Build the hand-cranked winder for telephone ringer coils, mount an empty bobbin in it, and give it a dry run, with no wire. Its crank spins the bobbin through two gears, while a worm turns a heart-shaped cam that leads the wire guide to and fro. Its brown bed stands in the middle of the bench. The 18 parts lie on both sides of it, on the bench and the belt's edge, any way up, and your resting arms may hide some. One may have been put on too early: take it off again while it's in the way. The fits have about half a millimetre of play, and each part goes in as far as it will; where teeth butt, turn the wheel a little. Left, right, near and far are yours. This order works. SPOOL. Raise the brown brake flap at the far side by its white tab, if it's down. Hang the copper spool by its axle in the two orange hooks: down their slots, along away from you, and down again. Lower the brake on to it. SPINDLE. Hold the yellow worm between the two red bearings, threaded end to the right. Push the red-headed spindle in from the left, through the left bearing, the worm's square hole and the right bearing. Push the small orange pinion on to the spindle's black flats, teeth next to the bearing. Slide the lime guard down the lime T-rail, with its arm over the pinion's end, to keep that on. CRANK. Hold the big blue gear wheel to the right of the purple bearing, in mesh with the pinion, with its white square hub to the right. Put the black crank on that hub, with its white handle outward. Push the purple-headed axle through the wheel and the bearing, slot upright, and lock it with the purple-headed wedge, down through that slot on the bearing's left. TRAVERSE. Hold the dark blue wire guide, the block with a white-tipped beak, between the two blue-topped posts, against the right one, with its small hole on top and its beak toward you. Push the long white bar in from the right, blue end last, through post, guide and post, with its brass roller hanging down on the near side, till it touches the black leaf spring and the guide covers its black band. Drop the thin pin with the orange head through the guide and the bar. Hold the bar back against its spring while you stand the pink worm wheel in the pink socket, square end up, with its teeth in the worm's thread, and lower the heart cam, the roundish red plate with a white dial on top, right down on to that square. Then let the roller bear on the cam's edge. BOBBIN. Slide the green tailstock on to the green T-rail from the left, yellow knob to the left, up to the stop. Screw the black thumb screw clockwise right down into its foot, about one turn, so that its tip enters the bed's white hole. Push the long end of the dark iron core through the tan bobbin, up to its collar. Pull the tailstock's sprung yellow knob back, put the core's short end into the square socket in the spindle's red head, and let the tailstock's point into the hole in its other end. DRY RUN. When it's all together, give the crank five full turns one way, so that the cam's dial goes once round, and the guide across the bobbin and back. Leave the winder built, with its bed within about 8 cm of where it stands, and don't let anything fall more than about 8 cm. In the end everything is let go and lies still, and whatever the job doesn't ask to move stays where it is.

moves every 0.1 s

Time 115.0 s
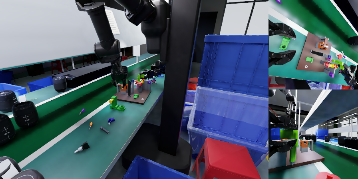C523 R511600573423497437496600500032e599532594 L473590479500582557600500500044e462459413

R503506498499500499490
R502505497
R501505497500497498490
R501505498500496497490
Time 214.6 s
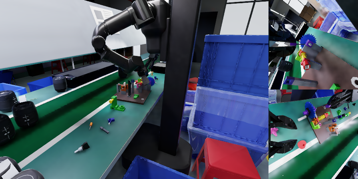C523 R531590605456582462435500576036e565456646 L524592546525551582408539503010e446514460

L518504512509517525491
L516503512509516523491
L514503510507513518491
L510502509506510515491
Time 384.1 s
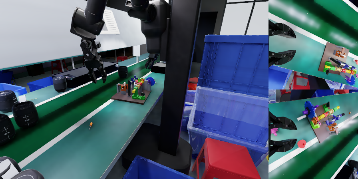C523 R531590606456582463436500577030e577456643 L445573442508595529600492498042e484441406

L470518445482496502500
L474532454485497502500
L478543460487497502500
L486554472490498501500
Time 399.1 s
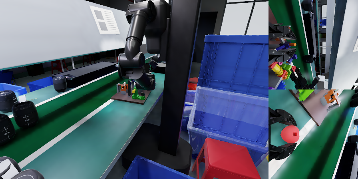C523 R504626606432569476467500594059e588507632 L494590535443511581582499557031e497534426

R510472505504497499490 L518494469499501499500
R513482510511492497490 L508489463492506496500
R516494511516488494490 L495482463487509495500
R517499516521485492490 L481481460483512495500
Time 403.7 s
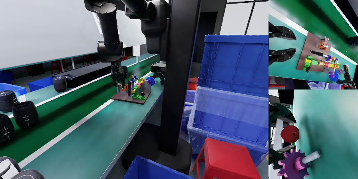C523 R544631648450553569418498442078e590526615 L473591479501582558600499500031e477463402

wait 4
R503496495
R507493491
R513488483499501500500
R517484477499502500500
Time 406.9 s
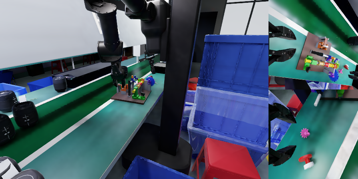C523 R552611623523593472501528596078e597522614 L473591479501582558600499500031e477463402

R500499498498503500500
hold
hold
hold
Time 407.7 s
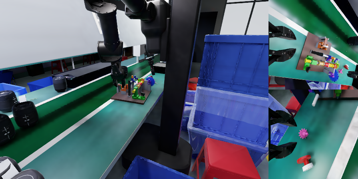C523 R551614622523593471504529595052e595524613 L473591479501582558600499500031e477463402

R481531491500500499490
R487531489
R496527491
R502519493
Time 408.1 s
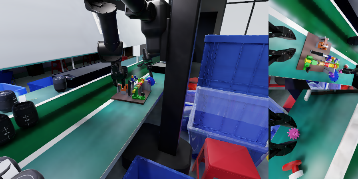C523 R547626618524592470504530595046e589531608 L473591479501582558600499500031e477463402

R502512495
R500506499
R500502499
hold
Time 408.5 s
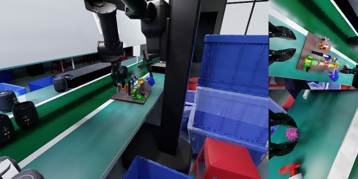C523 R548628617524592470504530595046e589533607 L473591479501582558600499500031e477463402

hold
R499501500500500500460
R499501500500500500460
R500500500500500500464
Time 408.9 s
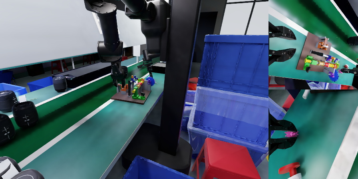C523 R548628617524592470504530595017e589533607 L473591479501582558600499500031e477463402

R500500500500500500483
R500500500500500500485
R500500500500500500485
R500500500500500500485
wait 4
R500494501
R499488501
R499479503
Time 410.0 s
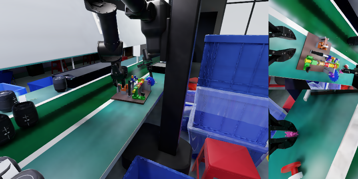C523 R547625617524592470504530595016e589531608 L473591479501582558600499500031e477463402

R498474503
R499479504
R500487503
R501494501
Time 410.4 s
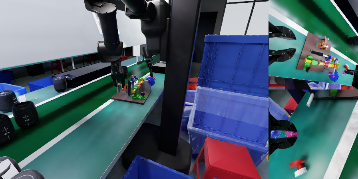C523 R547618618524592470504530595016e590528612 L473591479501582558600499500031e477463402

R501498500
hold
hold
hold
Re501500500
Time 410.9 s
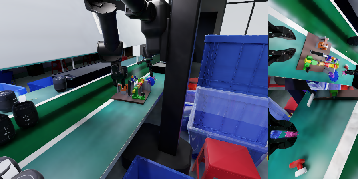C523 R547617618524592470504530595016e590528612 L473591479501582558600499500031e477463402

R500500501e500499501
R500501501500499500490e500498503
R499502503499498500490e499496506
R499502503499497500490e498496508
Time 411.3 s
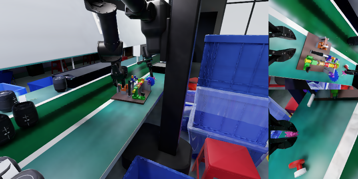C523 R547618619524592470503531595016e590527614 L473591479501582558600499500031e477463402

R499503505500497500490e498494509
R499503504499496500490e497493510
R498503504499496501490e497492512
R499503504500496500490e497491513
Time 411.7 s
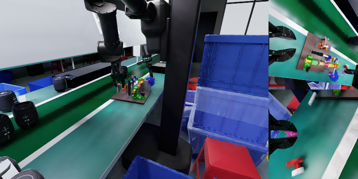C523 R547619620526592470498532595016e589524618 L473591479501582558600499500031e477463402

R499502504500496500490e496491513
R498502504499496501490e496489514
R498502504499496501490e496488515
R499501504500496501490e495487515
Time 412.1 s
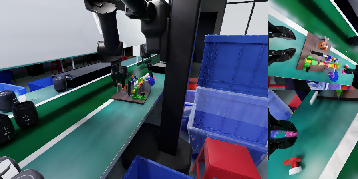C523 R547620621527592470493533594016e587520623 L473591479501582558600499500031e477463402

R499500502499497501490e495487515
Re495486515
R499498502500498501490e495486514
R500497501e495485514
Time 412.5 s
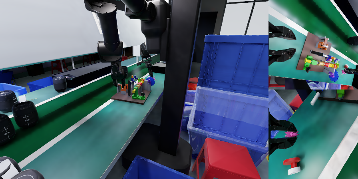C523 R547620620526591469490534593016e585514629 L473591479501582558600499500031e477463402

R500496499e495484514
R499494500e495484513
R499493501501501501490e496483512
R500492500501502501490e497483511
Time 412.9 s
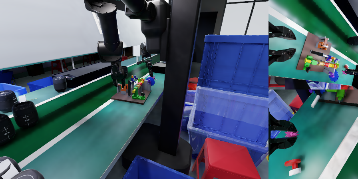C523 R547617619526592469491534594016e584508634 L473591479501582558600499500031e477463402

R500491500501503500490e497483510
R500490500501503500490e496484510
R499490501502503500490e497484509
R500490501502504500490e497485508
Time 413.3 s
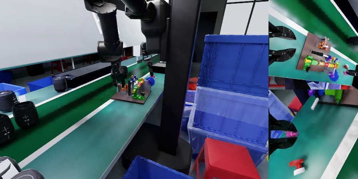C523 R547613618524592469495533594016e583501638 L473591479501582558600499500031e477463402

R499490500501504500490e498486507
R500490501502504499490e498487506
R500491501502504499490e498489505
R500492502502503499490e498489504
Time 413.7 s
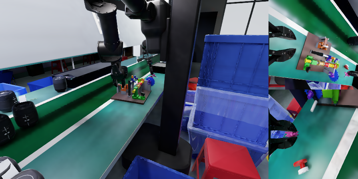C523 R547610618524592470501531595016e582496640 L473591479501582558600499500031e477463402

R500492502501503499490e499491504
R499493501e499492503
R499496501501502500490e500494502
R499498501e500497501
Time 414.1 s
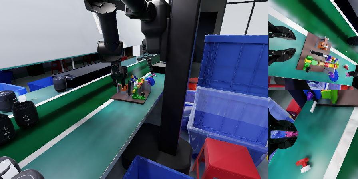C523 R547607618524592470503530595016e581494641 L473591479501582558600499500031e477463402

Re500498500
hold
hold
hold
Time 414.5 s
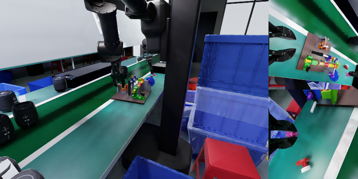C523 R547607618524592470504530595016e581493641 L473591479501582558600499500031e477463402

hold
hold
hold
L502496506501501500515
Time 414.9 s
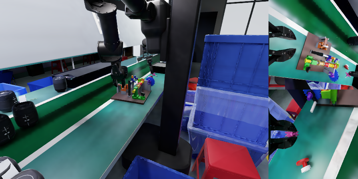C523 R547607618523592470504530595016e581493641 L473591480501582558600499500032e476463402

L504493511502502500515
L510487527507505500511
L515484539510507499500
L517486546511508498500
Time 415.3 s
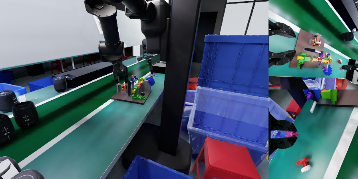C523 R547607618523592470504530595016e581493641 L477586491506576565600498492045e476466402

L516491546511508499500
L512496535508506500500
L509498525506504500500
L505499516504503500500
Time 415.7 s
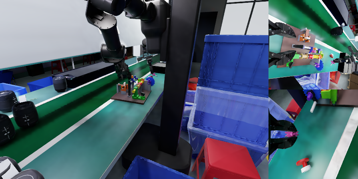C523 R547607618523592470504530595016e581493641 L482584504512568572599499484045e475476402

L503499511503502500500
L505500518505504500500
L510500528507505499500
L514503540510507499500
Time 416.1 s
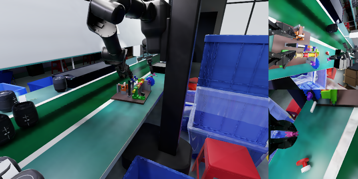C523 R547607618523592470504530595016e581493641 L486585514518562577597500478045e475485404

L517508547511509499500
L513513541510507499500
L509516532508505500500
L505514519504503500500
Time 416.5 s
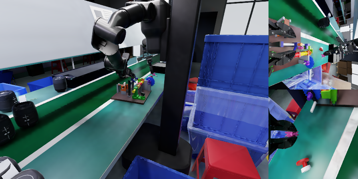C523 R547607618523592470504530595016e581493641 L491590529526552582595502468045e475503409

L504509512503502499500
L502504505
L501502501
hold
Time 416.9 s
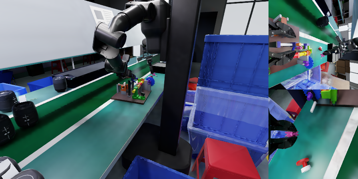C523 R547607618523592470504530595016e581493641 L491591531527550582594502467045e475507411

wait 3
L503503505
L504506510499500499500
L505509516
L506511519
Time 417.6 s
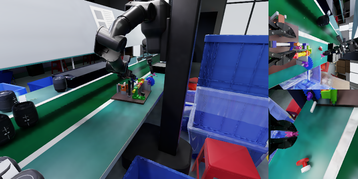C523 R547607618523592470504530595016e581493641 L493594536528550582594501467045e475511414

L505509515
L503507510
L500504504
L500502501
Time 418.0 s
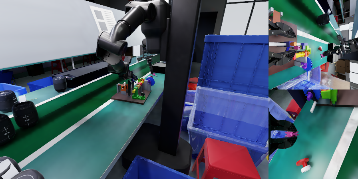C523 R547607618523592470504530595016e581493641 L494596540528550582594501467045e476515416

hold
hold
hold
L500500500500500500460
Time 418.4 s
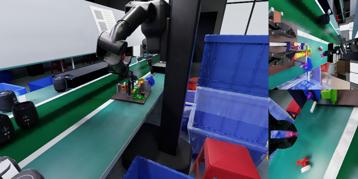C523 R547607618523592470504530595016e581493641 L494596540528550582594501467040e476515416

L500500500500500500460
L500500500500500500465
L500500500500500500481
L500500500500500500481
L500500500500500500481
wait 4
L499500497
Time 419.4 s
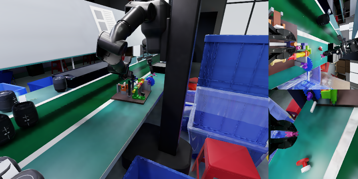C523 R547607618523592470504530595016e581493641 L494596540528550582594501467020e476515416

L498500494
L496500489
L495500486500500499490
L494500485
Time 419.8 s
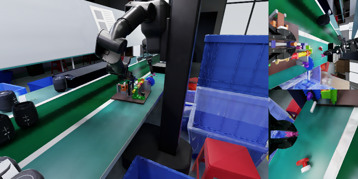C523 R547607618523592470504530595016e581493641 L493596535528550582594501467020e476513414

L494500486
L496500489
L497500492
L498499496
